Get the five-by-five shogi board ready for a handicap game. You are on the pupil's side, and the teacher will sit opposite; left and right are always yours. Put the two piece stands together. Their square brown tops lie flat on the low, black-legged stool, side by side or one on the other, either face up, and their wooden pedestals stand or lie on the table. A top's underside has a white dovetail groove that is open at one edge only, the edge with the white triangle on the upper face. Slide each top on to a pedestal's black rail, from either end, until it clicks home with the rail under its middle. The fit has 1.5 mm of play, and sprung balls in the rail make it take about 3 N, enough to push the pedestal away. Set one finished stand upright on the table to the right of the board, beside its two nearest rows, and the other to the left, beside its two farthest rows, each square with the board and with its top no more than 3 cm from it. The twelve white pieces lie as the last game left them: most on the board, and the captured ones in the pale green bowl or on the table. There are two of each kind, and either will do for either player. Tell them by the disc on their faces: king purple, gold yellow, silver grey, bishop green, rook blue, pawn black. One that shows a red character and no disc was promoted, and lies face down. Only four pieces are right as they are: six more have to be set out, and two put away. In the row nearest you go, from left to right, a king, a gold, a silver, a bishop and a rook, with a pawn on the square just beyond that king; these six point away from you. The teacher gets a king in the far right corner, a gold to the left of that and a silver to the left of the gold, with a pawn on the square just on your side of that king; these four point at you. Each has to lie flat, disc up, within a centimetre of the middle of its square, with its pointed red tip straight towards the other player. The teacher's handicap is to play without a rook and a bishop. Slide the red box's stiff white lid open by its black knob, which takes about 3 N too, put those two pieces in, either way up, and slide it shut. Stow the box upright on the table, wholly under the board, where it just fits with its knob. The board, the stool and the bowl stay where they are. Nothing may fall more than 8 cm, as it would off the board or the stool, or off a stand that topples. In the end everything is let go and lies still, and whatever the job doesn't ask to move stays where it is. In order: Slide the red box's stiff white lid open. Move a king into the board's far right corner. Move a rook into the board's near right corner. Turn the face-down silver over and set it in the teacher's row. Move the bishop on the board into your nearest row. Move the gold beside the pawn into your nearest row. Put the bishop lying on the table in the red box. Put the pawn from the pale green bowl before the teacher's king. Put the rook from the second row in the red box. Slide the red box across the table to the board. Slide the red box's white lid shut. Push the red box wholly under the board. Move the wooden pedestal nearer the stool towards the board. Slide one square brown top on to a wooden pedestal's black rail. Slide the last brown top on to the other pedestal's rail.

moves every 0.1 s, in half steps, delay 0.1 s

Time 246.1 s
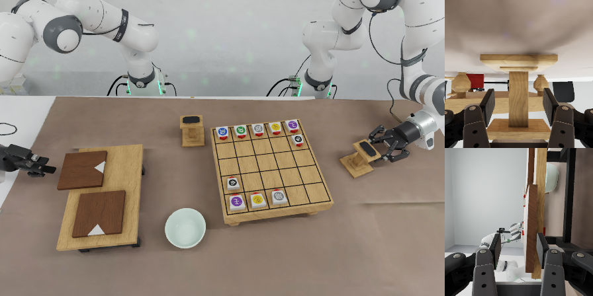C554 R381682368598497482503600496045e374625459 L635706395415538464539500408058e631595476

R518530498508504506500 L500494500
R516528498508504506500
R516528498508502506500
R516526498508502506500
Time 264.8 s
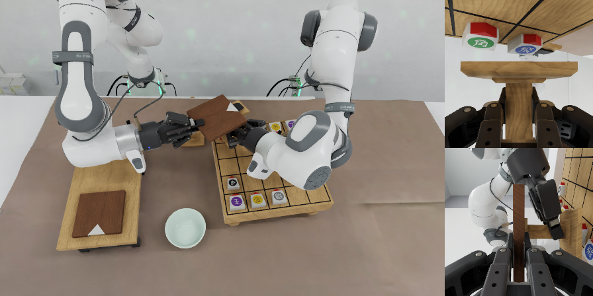C554 R495650383596498528501600501013e415598469 L513669400450537578416500445027e593622451

hold
hold
hold
hold
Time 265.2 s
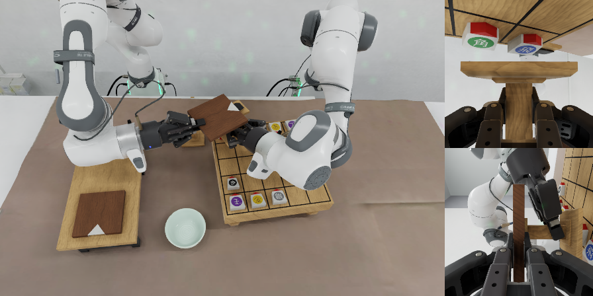C554 R495650383596499528501600501013e416598469 L513669400450537578416500445027e593622451

hold
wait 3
R496500498502498498520
R496500498502498498520
R496500498502498498520
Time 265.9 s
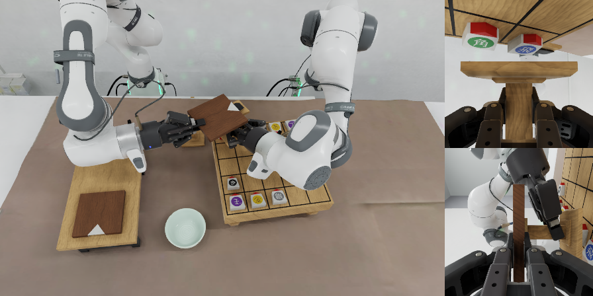C554 R495651383596499528501600501017e416598469 L513669400450537578416500445027e593622451

R498500498500498498511
hold
R500494500
R500492500
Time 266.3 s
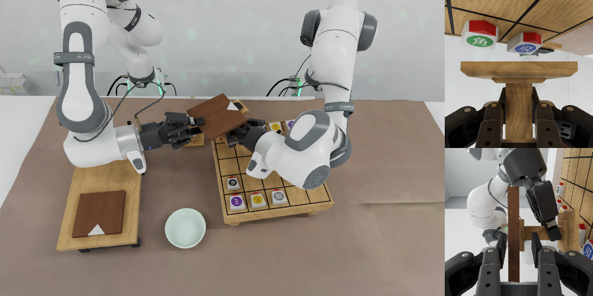C554 R495651383596498528501600502033e416598469 L512669401450538578416500446027e593622452

R500494498
R500494498
R500496496
R500496496
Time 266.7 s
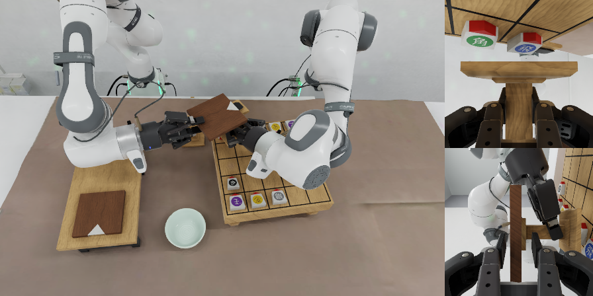C554 R495651383596498528502600501033e416598469 L512669401450538578416500446027e593622452

hold
hold
R482502494
R466502490
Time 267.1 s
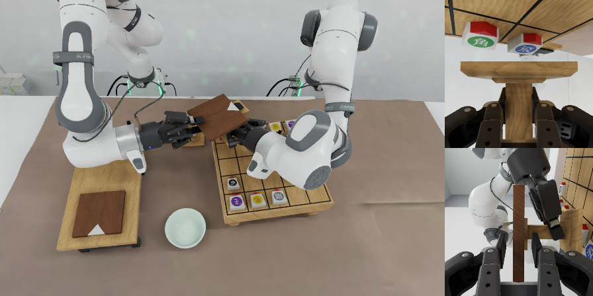C554 R495650383596498528502600501033e415599468 L513669400449537578416500445027e593622452

R454502480
R446502472
R466502470498498504500
R488502470498498508500
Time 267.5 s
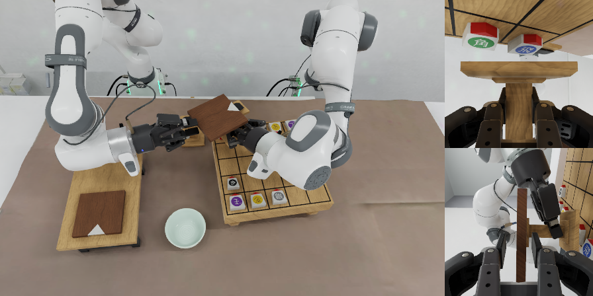C554 R490650380596496527504600501033e414600467 L513669400449537578416500445027e593622452

R500502482500496508500
R504504492502496508500
R504506500502496508468
R504506504504498508468
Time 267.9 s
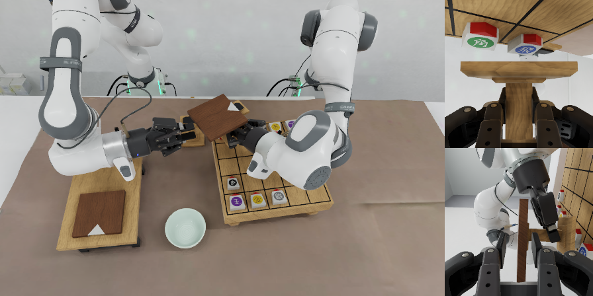C554 R488649376596497527503600499032e413602465 L513669400449537578416500445027e593622452

R502506504504498508468
R502504504504498508484
R502502504502498506500
hold
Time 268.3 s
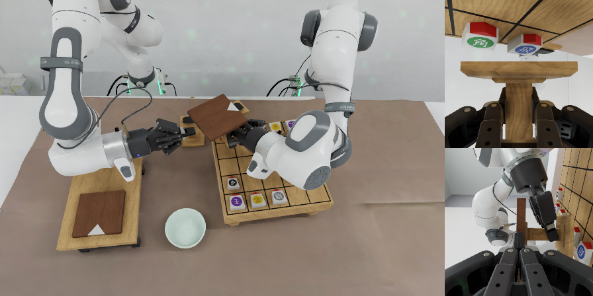C554 R489650376596498528502600500001e414602464 L513669400449537578416500445027e593622452

hold
hold
hold
hold
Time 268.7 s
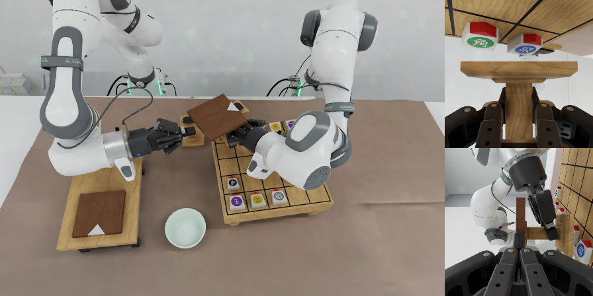C554 R489650377596500529501600500001e414602464 L513669400449537578416500445027e593622452

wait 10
R502500506
R504502512
R504502512
R504502510
R512504516
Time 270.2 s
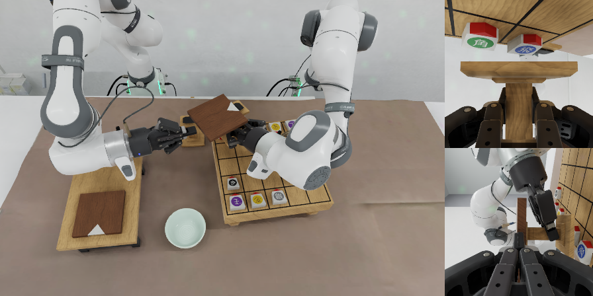C554 R489650377596500529500600500001e414601465 L513669400449537578416500445027e593622452

R522504522
R530504528
R536502532
R538500532
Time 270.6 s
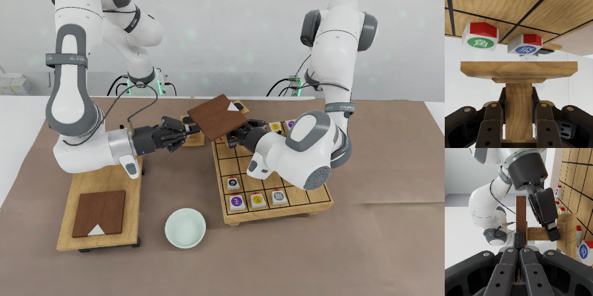C554 R492650379596500529500600500001e414600466 L513670400449537578416500446027e593622451

R546500538
R550500538 L496496500
R558500544 L494496500
R562500546500500494500 L492496498
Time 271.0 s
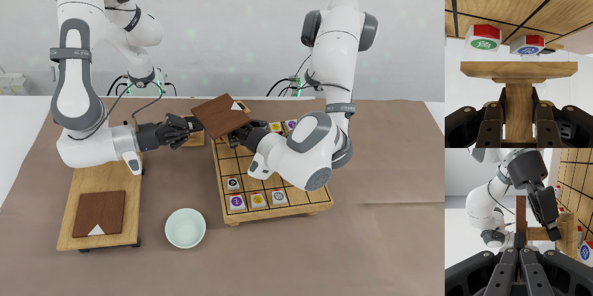C554 R494650381596503528497600500001e415599468 L514670401450537578416500446027e594622451

R556500540500500494500 L492496498
R544498532500502492500 L492496498
R530496522500504492500 L494496498
R524496516498504492500 L496496498
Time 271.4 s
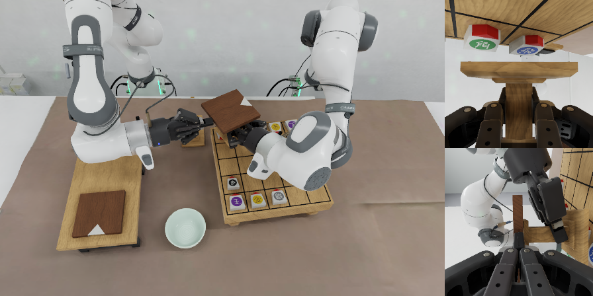C554 R501650385595503530497600501001e417597470 L513670401450537578416499446027e593622451

R524496516498504492500 L496496498
R528496518498504492500 L496496498
R534496522498502492500 L496498500
R534498522498502492500
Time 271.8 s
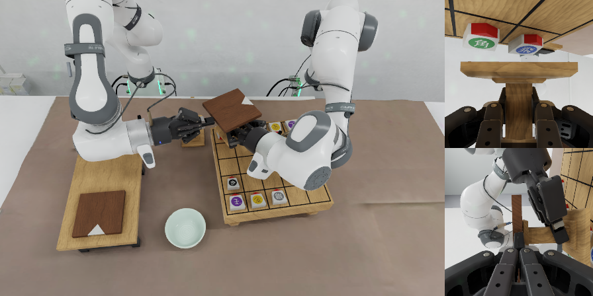C554 R502650386596503529497600501001e418596471 L513669400450537578416500446027e593622451

R528496518498502492500
R522496516498502492500
R522496516498502492500
R522496516498502492500
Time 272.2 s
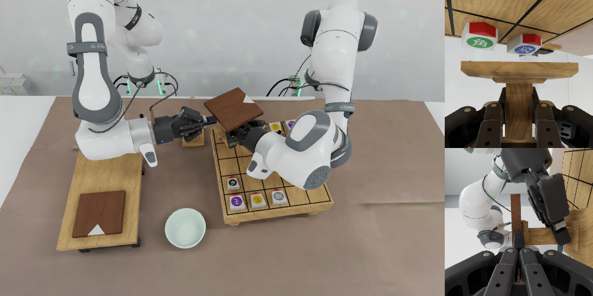C554 R503650387596503529496600501001e418596472 L513669400449538578416500445027e593622451

R522496516498502492500
R522498516498500492500
R520498516498500494500
R520498516498500494500
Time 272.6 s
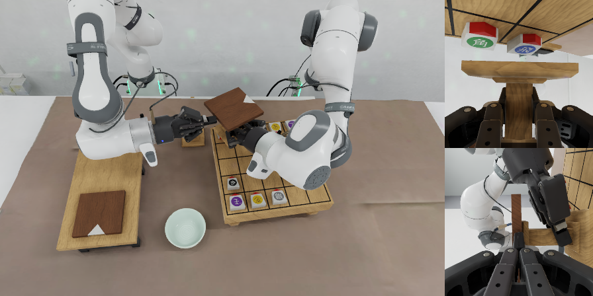C554 R503650387596502528498600501001e418596472 L513669400450538578416500445027e593622451

R520498516
R520498516
R520498516
R520498516
R520498516
R506498506
R492498496
R482498490
R470498482
R472498482
R474496484498498494500 L506498502
R478496486498496494500 L532492490500492502490
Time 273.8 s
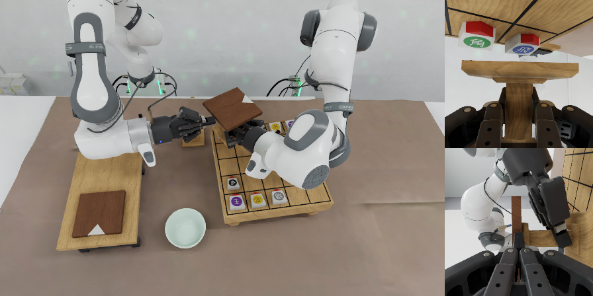C554 R502650386596502527498600501001e418596473 L512669400449538577416500445027e593622452

R480496488498496494500 L556486480502484502490
R482496488498496494500 L580482470502474502490
R482498486498498494500 L596478468502470502490
R484500486 L602478470502468504490
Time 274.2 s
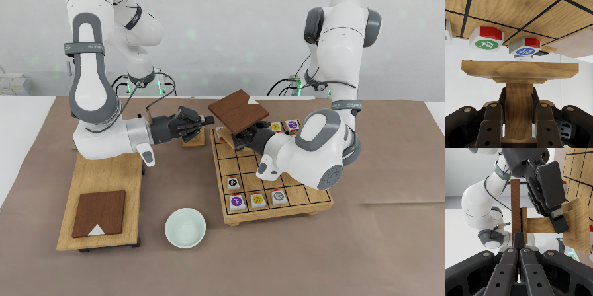C554 R501649386596501528499600500001e418596472 L518668396444538573421501439027e596619453

R490502488 L574484488502476504490
R496504492 L570492492500478504490
R500502496 L568500490500476504490
L578504484498472506490
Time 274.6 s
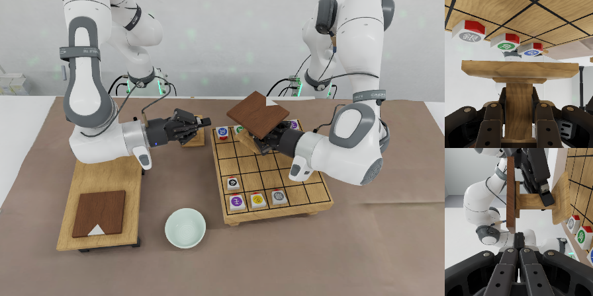C554 R499650384596499528501600500001e417597470 L530665391434538565430503428027e603611457

L566502490498478506490
R502498504 L574500490498478506490
R502498504 L578498486498476506490
R502498504 L584500480498474504490
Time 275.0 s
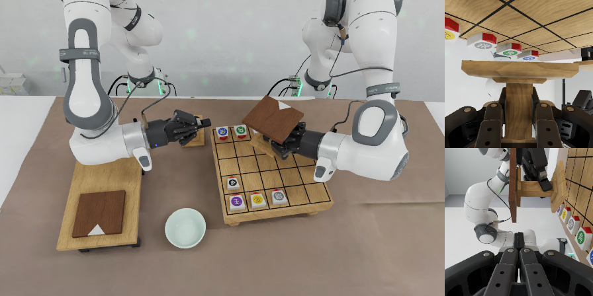C554 R499650384596499528501600500001e417598470 L540666387426538556440503420027e607607460

R502498504 L568500488498480504490
R502498504 L570500488498480506490
R502498504 L572500486498476506490
R502498504 L582500480496474504490
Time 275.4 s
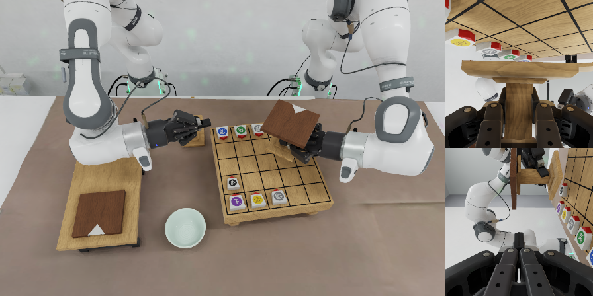C554 R499650384596499528501600500001e417598470 L551666382420538546451503413027e611604463

R502498504 L566500488496480504490
R502498504 L570498488496478504490
R502498504 L570498486496476504490
R502500504 L580500480496474504490
